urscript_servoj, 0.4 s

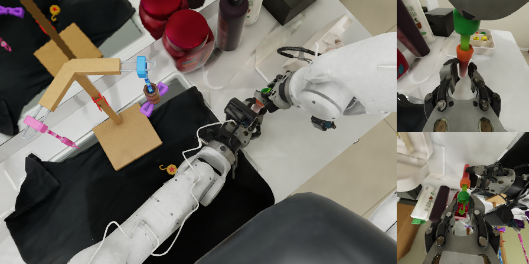R joints -102 59 82 -137 -137 -15 -9, 330 -296 160, 35 4 -94, -33 94 -8, 25. L joints 30 -95 19 -64 27 6 18, 332 -286 62, 25 -95 -19, -97 -26 2, 20. Camera 211 -7 980, 17 -13 -98, -61 -79 0
servoj([-1.7728, 1.0296, 1.4281, -2.3931, -2.3983, -0.2591, -0.1497]) # right
rq_move(201) # right
servoj([0.5150, -1.6523, 0.3271, -1.1121, 0.4795, 0.1067, 0.3150]) # left
rq_move(212) # left

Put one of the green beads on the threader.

servoj([-1.8039, 1.0234, 1.4360, -2.3863, -2.4051, -0.2719, -0.1308]) # right
rq_move(255) # right
rq_move(255) # left
